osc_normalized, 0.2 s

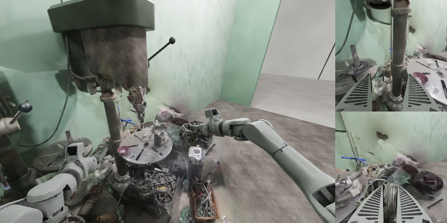R 767 -148 106, 80 39 -45, 43 -90 -2, 35. L 546 380 84, 92 19 -35, 21 -98 0, 94. Base. Camera 29 25 545, 91 -1 -42, 0 -100 1

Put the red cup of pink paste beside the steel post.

[0.000, 0.000, 0.000, 0.000, 0.000, 0.000, 1.00, 0.007, -0.042, -0.003, -0.001, 0.008, -0.026, -0.59, 0.000, 0.000, 0.000]
